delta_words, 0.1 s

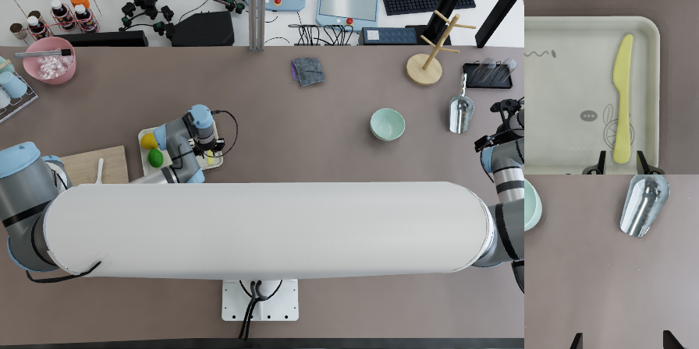R 805 1382 612, -5 100 2, 98 4 20, 88. L -183 1540 650, 0 100 1, 97 0 23, 37. Camera 1591, 1 94 35, 100 -1 0

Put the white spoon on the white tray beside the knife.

L left 62 up 58 near 12 cw 1 open 1
